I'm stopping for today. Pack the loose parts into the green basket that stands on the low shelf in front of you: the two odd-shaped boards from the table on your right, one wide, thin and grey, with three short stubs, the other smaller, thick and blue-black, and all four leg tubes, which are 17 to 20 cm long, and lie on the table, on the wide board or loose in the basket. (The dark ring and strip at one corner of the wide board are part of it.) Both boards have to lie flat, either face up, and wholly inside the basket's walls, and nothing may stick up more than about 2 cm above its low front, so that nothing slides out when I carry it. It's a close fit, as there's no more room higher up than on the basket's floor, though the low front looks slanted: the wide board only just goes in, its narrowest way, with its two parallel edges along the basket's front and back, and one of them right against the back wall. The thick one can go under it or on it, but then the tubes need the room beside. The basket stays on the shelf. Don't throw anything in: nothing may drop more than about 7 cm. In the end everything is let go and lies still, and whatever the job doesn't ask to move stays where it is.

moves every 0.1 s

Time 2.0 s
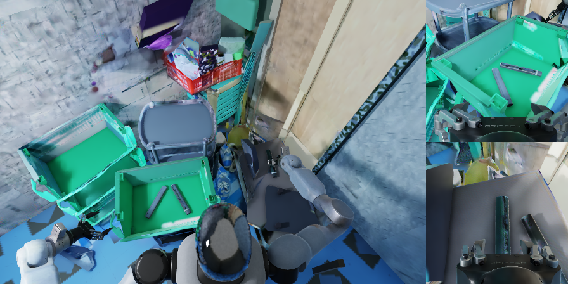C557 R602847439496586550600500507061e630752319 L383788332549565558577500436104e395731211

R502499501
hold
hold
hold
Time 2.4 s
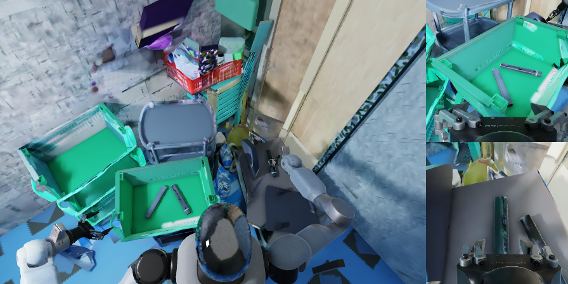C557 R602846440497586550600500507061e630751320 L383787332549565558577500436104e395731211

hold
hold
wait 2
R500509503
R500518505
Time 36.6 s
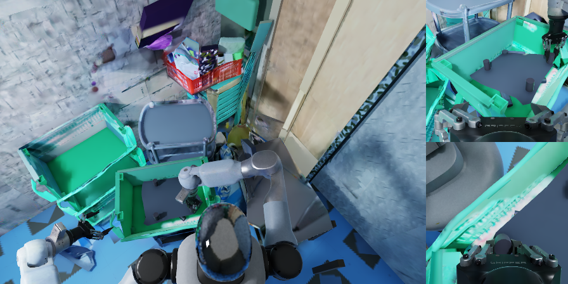C557 R477828354499599483415508551028e560719365 L383787332549565558577500436104e395730211

R501504500e503510500
R500505499502500500490e504511500
R500507498503500501490
R499506498503500501490
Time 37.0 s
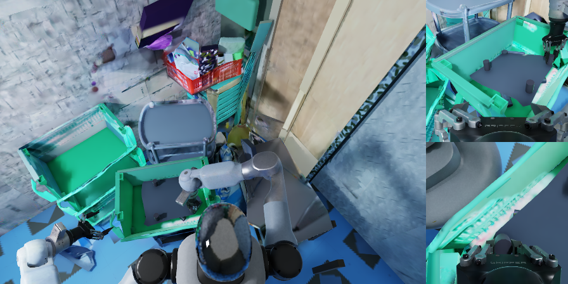C557 R477830354499599487415506552028e561722365 L383787332549565558577500436104e395730211

R501504498
R501505499502500500490
R500506499502500501490
R500507499503500501490e504510500
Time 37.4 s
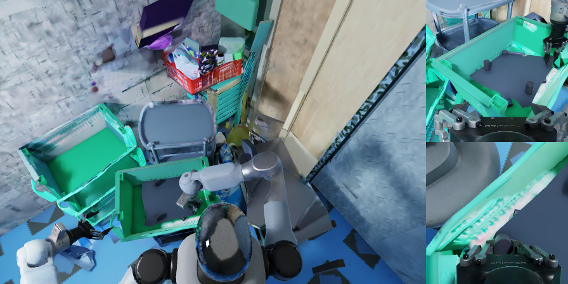C557 R477832354498599490415504552028e561723365 L383787332549565558577500436104e395730211

R501507499e504511500
R500504497501500501490
R500504498502500501490
R499505498503499501490
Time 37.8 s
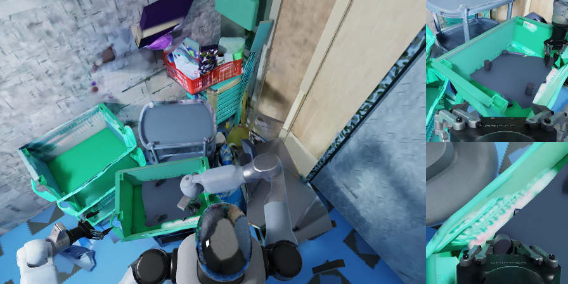C557 R477834353497600493415501552028e562725365 L383787332549565558577500436104e395730211

R500506498
R500506498502500500490
R500504498
R500501498
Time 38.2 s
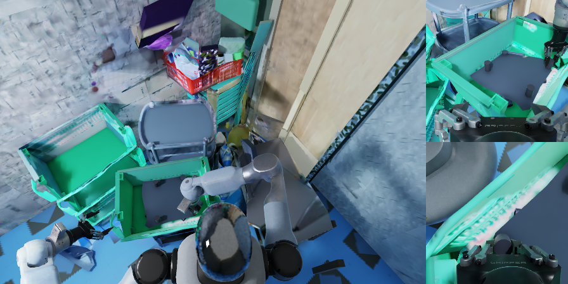C557 R477835353497600495415500552028e562726365 L383787332549565558577500436104e395730211

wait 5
R500501499
R500502499
R500502500500500500514
R500502500500500500511
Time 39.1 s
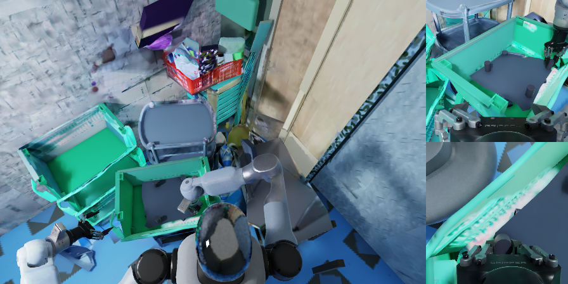C557 R477836353497600496415499552032e562726365 L383787332549565558577500436104e395730211

R500501500500500500510
hold
hold
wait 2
R501488501
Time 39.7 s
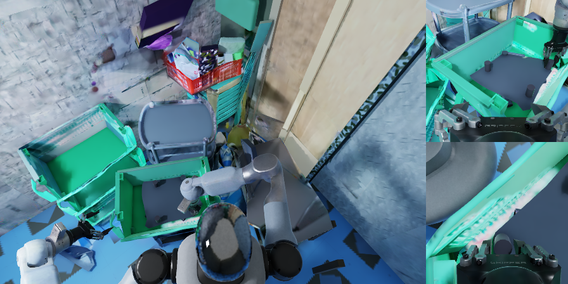C557 R477835353497600496415500552038e563725365 L383787332549565558577500436104e395730211

R500475501
R500453506498504502500
R502439509496508504500
R503431518494514506500
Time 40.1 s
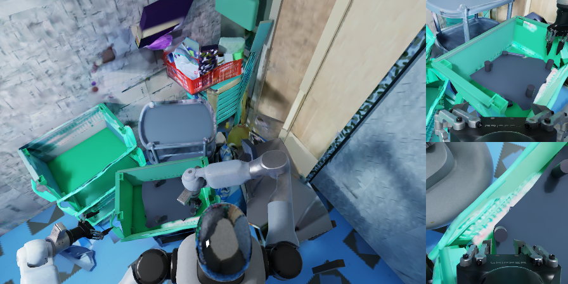C557 R478820355494600492418499557038e568718365 L383787332549565558577500436104e395730211

R503429518491518508500
R514437525491523509500
R523445530493526509500e556475483
R540465533495528508536e565480475
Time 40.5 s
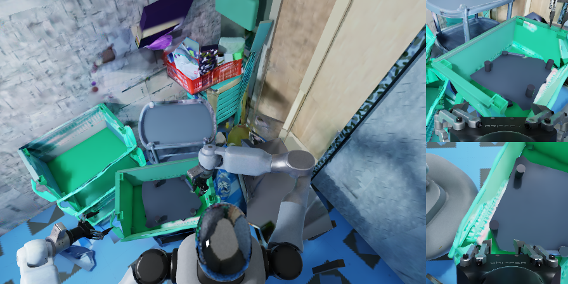C557 R483795363478596484440500580038e587711360 L383787332549565558577500436104e395730211

R552480538498529507536
R561494536497530506526
R560498534498529506509
R562500537499530505500
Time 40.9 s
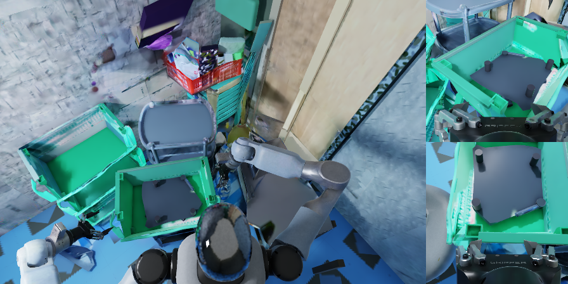C557 R509789380462592496485498599074e615705342 L383787332549565558577500436104e395730211

R561500538499532504500e539473457
R560502540499534503500e527468462
R560503542500534502500
R559506544500536501500
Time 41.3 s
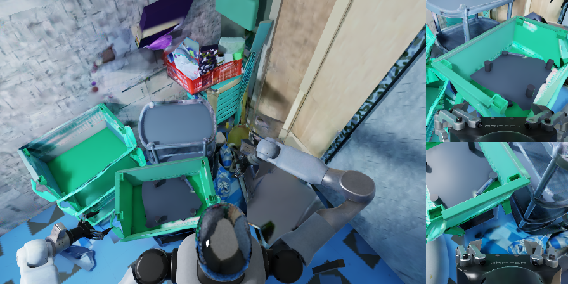C557 R532791396459590515534500594074e626695328 L383787332549565558577500436104e395730211

R556508545499537501500e503475483
R554509544500537499500
R552510545500538498500
R547511542499536499500e493494505
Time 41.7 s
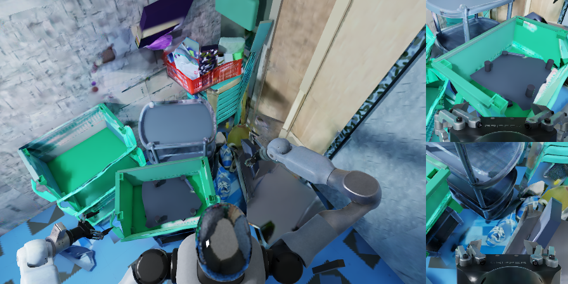C557 R553795414473590533579501562074e626690325 L383787332549565558577500436104e395730211

R547512542500535499500
R538521540500531499500
R528531535500527499500e475499528
R513537525499518499500e471500530
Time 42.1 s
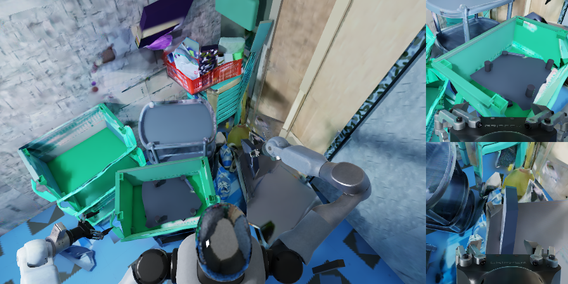C557 R566804429489590542597500524074e619690333 L383787332549565558577500436104e395730211

R506537518500511499500
R502530511500508500500
R500522506499505500500
R498508505
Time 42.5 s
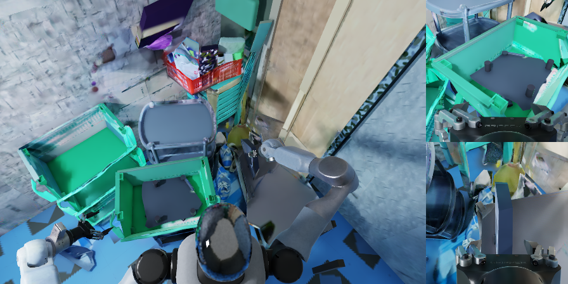C557 R567815433494591542599500515074e614693340 L383787332549565558577500436104e395730211

R500502502e495497503
Re496496501
hold
hold
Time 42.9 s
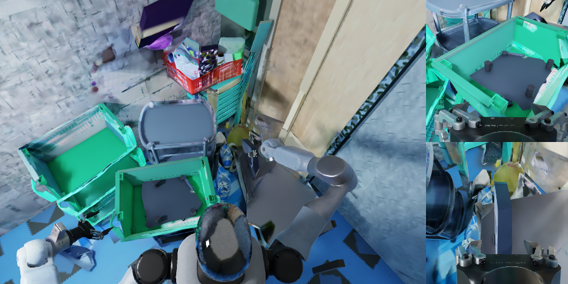C557 R567815434494591542599500514074e612693341 L383787332549565558577500436104e395730211

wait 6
R499509504
R499518508
R500529512
R500533515
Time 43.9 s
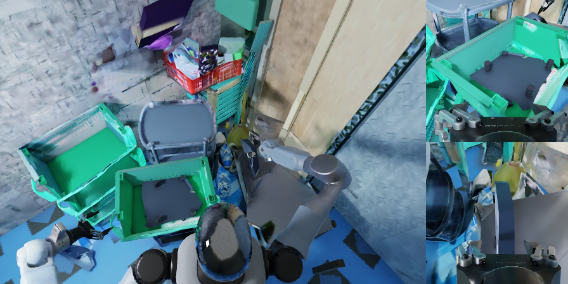C557 R567821437494591542599500514074e610696345 L383787332549565558577500436104e395730211

R500532514
R501529513
R501521511
R501516508
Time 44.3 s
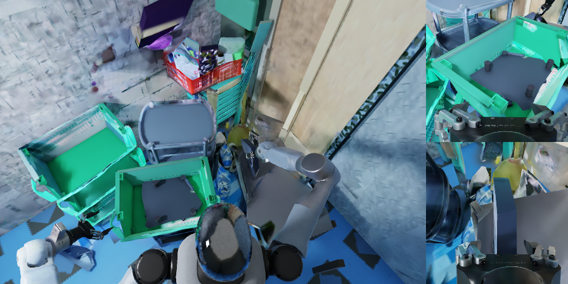C557 R567833442494591542599500514074e605704350 L383787332549565558577500436104e395730211

R500508505500500500460
R500503501500500500460
R500500500500500500460
R500501500500500499460
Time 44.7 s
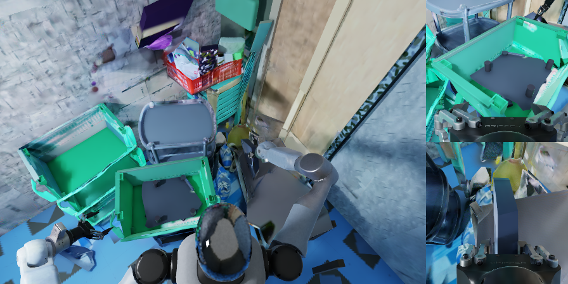C557 R567834443494591542599500514043e604706351 L383787332549565558577500436104e395730211

R501501500500500499460
R501501500500500500460
R501501500500500500460
R501501500
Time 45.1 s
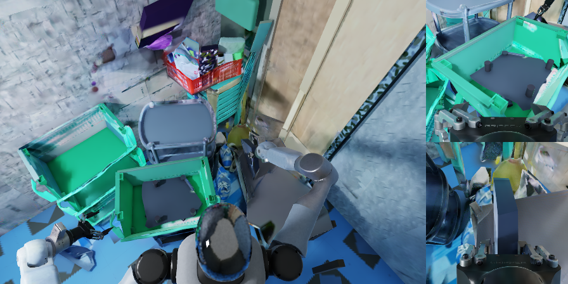C557 R567834443494591542599500514043e605705350 L383787332549565558577500436104e395730211

R500500500
R500500500
R500501500
R501490492500499500490
R503479485500497500490
R503458476501495500490
R502443471501494501490
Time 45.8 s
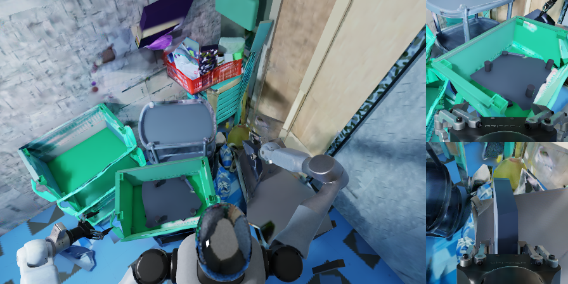C557 R569825435493591541598499518043e611698343 L383787332549565558577500436104e395730211

R498438462502491501490
R497438457503488501490
R492441451504484500490
R489443449506482500490e528469441
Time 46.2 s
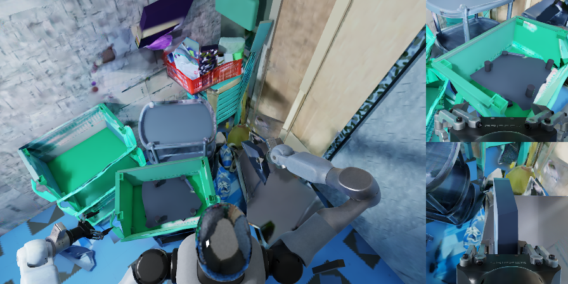C557 R570802417487589543593497536043e625686322 L383787332549565558577500436104e395730211

R484447445508478499490e526475437
R484450443509475498490
R479454442510474499490
R474454443511473499490e523505430
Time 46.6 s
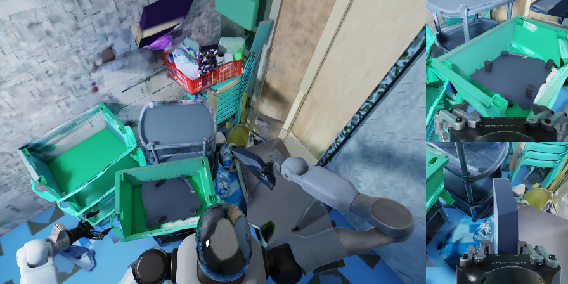C557 R564784394474585546574487565043e636683297 L383787332549565558577500436104e395730211

R460458449512473498490e506491449
R451463456512473497490
R438474467511475497490
R430483478510478497490e475465524
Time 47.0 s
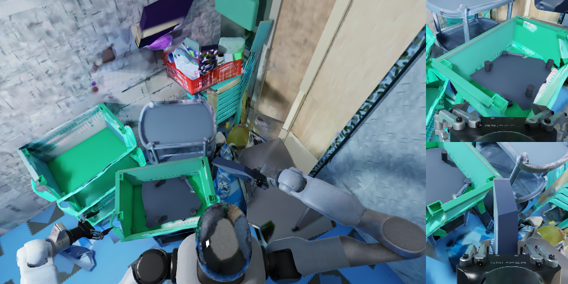C557 R543772379461579547546472584043e634677288 L383787332549565558577500436104e395730211

R425491487509480496490e460455546
R425498492508482496490
R424500494507482497490
R424499495507482497490
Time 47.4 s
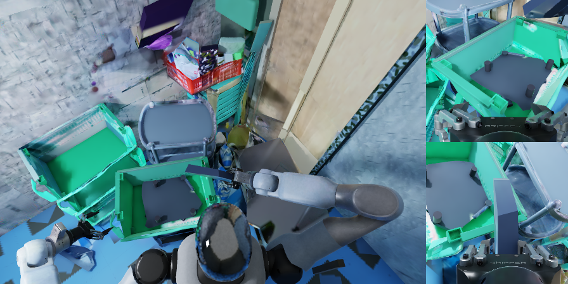C557 R514771377454577545522461589043e615663309 L383787332549565558577500436104e395730211

R424497497508483497490
R424495498508484497490
R424495498508484497490
R424495500508484498490e444500537
